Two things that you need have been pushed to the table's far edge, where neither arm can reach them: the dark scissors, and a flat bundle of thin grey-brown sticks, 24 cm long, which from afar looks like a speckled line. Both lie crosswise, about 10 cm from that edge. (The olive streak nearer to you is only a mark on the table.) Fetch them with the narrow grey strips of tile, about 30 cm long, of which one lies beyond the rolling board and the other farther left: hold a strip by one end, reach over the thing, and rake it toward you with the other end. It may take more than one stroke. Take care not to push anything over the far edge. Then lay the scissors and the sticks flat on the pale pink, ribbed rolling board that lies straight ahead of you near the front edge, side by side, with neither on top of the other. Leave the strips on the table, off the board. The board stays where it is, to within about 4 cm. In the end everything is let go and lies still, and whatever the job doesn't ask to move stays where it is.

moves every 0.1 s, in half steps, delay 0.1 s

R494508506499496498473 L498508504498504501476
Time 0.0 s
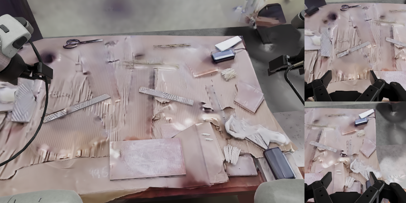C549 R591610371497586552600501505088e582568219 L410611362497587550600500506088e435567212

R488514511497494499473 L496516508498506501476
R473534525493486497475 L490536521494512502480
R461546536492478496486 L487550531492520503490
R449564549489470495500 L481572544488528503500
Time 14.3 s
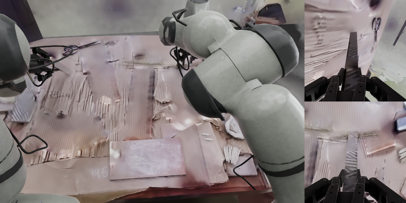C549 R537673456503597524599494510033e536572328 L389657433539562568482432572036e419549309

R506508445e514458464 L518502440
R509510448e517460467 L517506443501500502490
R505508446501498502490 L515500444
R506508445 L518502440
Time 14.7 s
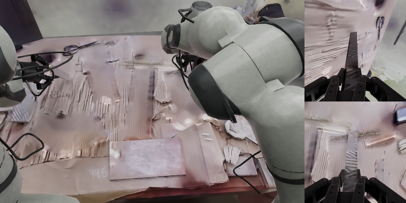C549 R539674447503597524599495510033e538565321 L392657423538562569483432571036e419545300

R503508455 L517506450
R502506460 L514500457
R505504468 L513502462503502501490
R503504469 L513506462
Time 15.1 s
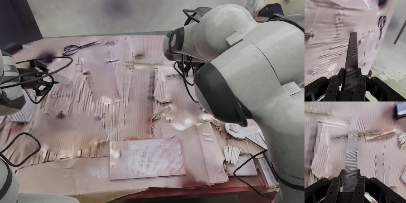C549 R540675440503597525599495510033e539561317 L394658415538562569483432571036e419543294

R499494474 L509494470
R499482484 L507486478
R500472486 L508474480
R499466488 L507462486
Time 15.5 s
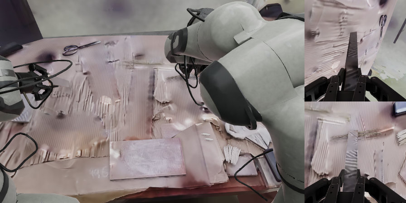C549 R540672436503597525599495510033e540559314 L395656410538561569483431570036e419542289

R498474494 L504466495
R498482494 L506480494
R497494495 L506496494
R497498495 L506498494
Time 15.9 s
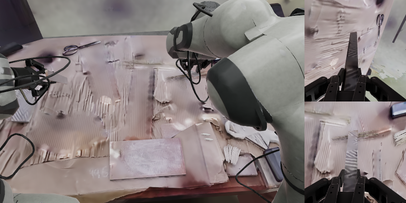C549 R541667436503597525599495510033e542556311 L395650409538561569483431570036e419541283

R497502495 L504502495
R497502495 L504500495
R497502495 L504500495
R498502497 L504500495
L503500498
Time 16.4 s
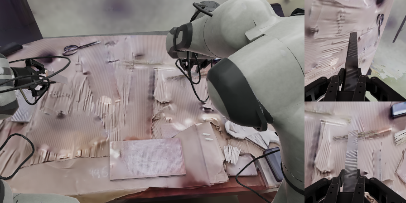C549 R540667435503597525599495511033e543556311 L395650409539561569483431570036e419541283

hold
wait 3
R498502501502498503490 L498500508
R496504501503494505490 L497500517
R493512497507484507490 L491500540
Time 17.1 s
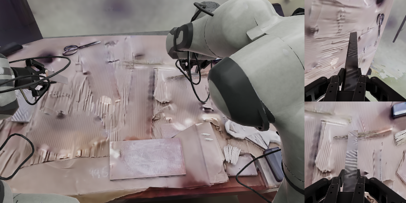C549 R540668435501597525599495512033e544556311 L395650409539561569483431570036e419541284

R489518498511478509490 L486502558501500502490
R485524496514472514490 L481502580
R485526496516468516490 L481502587503498501490
R484526498516468516490 L479500591504498499490
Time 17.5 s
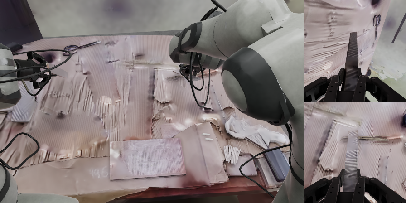C549 R537672434487594533595502532033e550553313 L392650424538561570484430570036e419544296

R484526498517470515490 L480500588
R483528500517470515490 L480500586503500501490
R484526498514470514490 L478500585
R484526498514470514490 L478500585504500499490
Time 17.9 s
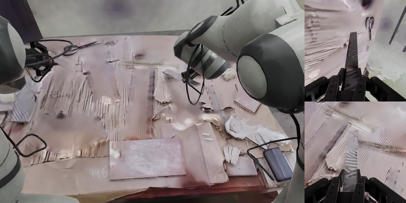C549 R534677433470588538584506553033e555553317 L388649441537560571484429568036e419550311

R481526501516470516490 L479502587
R480534499516468516490 L479502591503500501490
R483536500516466516490 L477500595504500502490
R481536501518466517490 L477500595
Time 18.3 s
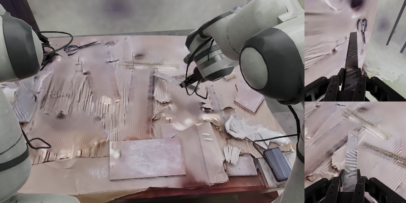C549 R530683432452579537568507573033e558555323 L384649459537558572484427567036e418559324

R480538499519466518490 L476502593504500499490
R479542497519464518490 L480502581
R483542500518464517490e516536552 L484500569
R484542501516468516490e516538552 L490500543
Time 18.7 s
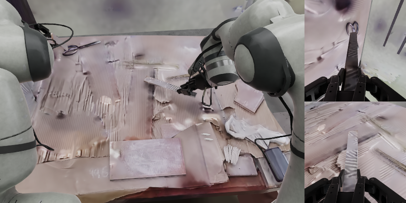C549 R527692431434568532545503589033e559561331 L380650475537557574484426565036e416569334

R484542501516470516490 L495500528
R486542500511478512490 L499502510
R489542502508486509490 L501502504
R493530504505492504490
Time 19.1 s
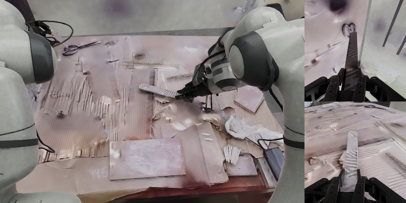C549 R525700430424560524529498596033e561568339 L379649478537557574484426565036e415573337

R495524503
R498516504
R497508502
R499504503
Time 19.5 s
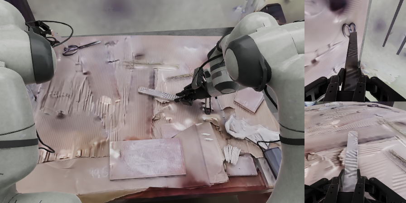C549 R524704430423559523528498596033e561571342 L379650478537557574484426565036e415573337

hold
hold
hold
hold
hold
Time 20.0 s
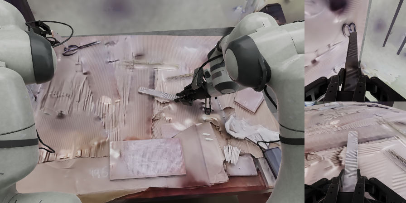C549 R524704430423559524528498596033e561571342 L379650478537557574484426565036e415573337

hold
hold
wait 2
R500500500500500500534 L500504500
R500498500500500500534 L499508503
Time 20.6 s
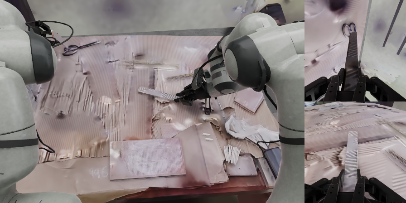C549 R524704431423559524528498596033e561572342 L379650478537557573484426565036e415573337

R500500500500500500534 L499520503
R500502500500500500526 L499528503
R500496500500500500516 L498534504
R500490500500500500506 L497534507
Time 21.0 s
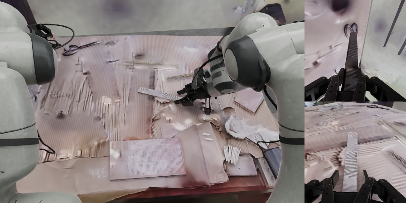C549 R524704431422558524528498596064e561571342 L379655479537557573484426565036e415575338

R501474502501498497500 L499526503
R504462502 L500520500
R507462514499494488500 L503508486
R511470524499490481500 L507504474499500498490
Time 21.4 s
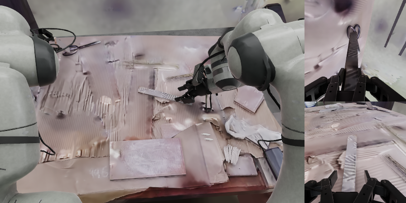C549 R525697432424560523526496596067e561569340 L379660479537556574484426565036e414576339

R514480539501484473500 L513502451
R517484547502482470500 L515502437494500499490
R520490552500484468500 L519502427
R519492550499482467500 L519502424496500501490
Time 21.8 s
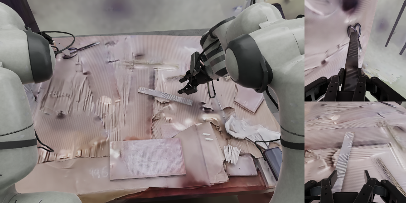C549 R528693440433572517515491598067e559569339 L381659470538557573483427566036e415571335

R512496528498490479500 L513502451
R513494530499490481500 L511502449496500501490
R523494538502484474500 L514502442494500499490
R512492535501490480500 L515502447
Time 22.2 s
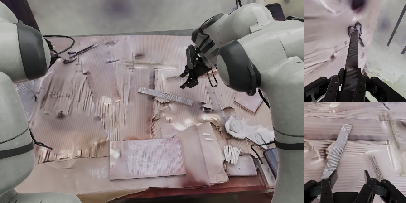C549 R532692449447584511500487599067e555573341 L383659458538558572483428568036e417563328

R505496533499490481500 L514502442
R522504536501486473500 L514502442496500501490
R515498536500490478500 L513502448
R505500533499490481500 L514502445
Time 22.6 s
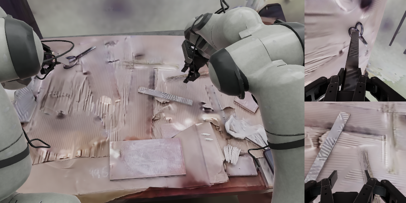C549 R533691457459591508491488599067e552579344 L386659447539560570483430569036e418556321

R522506536500486476500 L514504442
R515500536501490480500 L514504445
R508500533501490480500 L516502441
R517502537502486474500 L516504441
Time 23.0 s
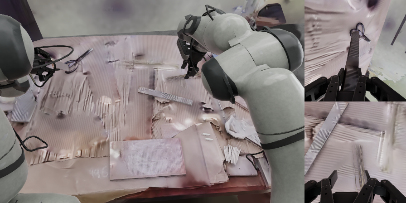C549 R536692462470595506482488598067e550585347 L388659439539560570483430569036e419552314

R513500534500490478500 L515506444
R509502535500490478500 L515506439
R520500540502486474500 L516508438
R512498535501488480500 L517508443
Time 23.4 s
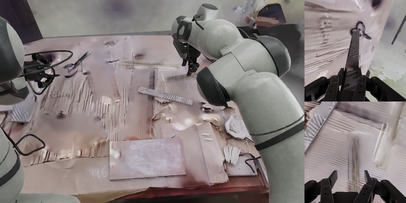C549 R540692470488599505469491595067e549593350 L391659427539560570483430569036e419548306

R504502517500496493500 L516508438
R507498503 L516508438499500503490
R502494499 L515508444
R494496499 L515508444
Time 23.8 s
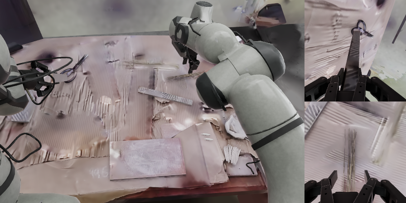C549 R541693472491599505467492594067e550598352 L393660417538560571484429569037e419545298

L514508452
L513510458
L511498466
L508486476
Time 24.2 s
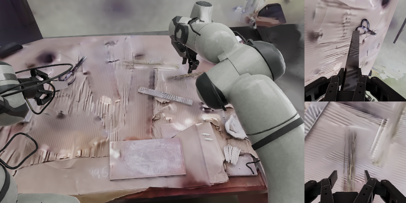C549 R540693472491599505467492594067e550598352 L395661408538560571484429569036e419542290

L507480478500500500490
L505480487
L501482497
L502486496
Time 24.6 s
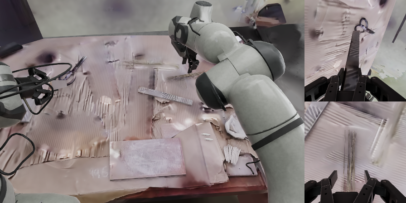C549 R540692472491599505467492594067e550598352 L396657406538560571483429568036e419542286

L502488496
L504488495
L504488495
L504488495
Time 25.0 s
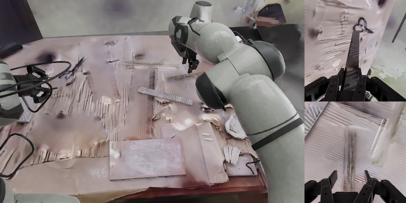C549 R540692472491599505467492594067e550598352 L396654406538560571484429569036e419541284

L504494495
L504500495
L502502496
L502500496
L502500496
L502500496
L502500496
